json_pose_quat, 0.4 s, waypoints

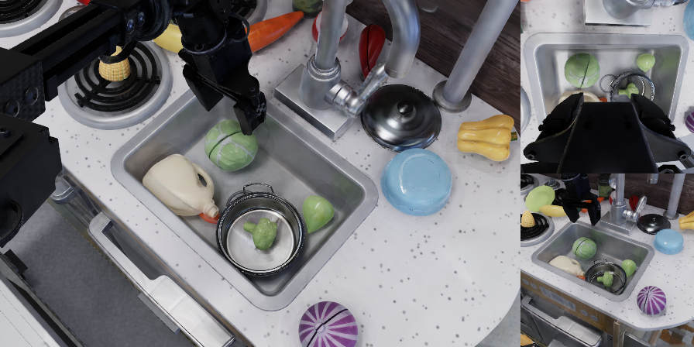R 343 118 85, 7 -21 -97, 2 -98 21, 49. Camera 138 -114 550, 33 31 -89, 68 -73 0
{"arm": {"position": [0.343, 0.118, 0.085], "rotation": [0.108, 0.994, 0.013, 0.033], "gripper": 0.049}}

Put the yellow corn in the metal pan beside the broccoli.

{"arm": {"position": [0.318, 0.278, 0.080], "rotation": [0.010, 1.000, 0.015, 0.003], "gripper": 0.050}}
